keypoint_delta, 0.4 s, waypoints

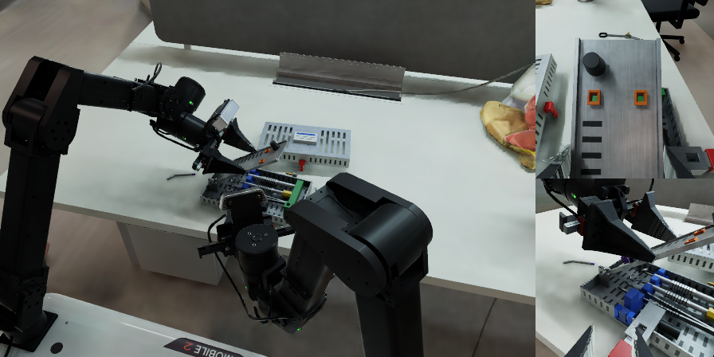R -54 612 532, -28 17 94, 96 0 29, 25. L -45 603 671, 88 35 -31, -33 -1 -94, 64. Camera 690, 0 70 71, 100 0 0

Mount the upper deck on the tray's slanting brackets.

R500500500496500499504500501 L520492493493545547466544470
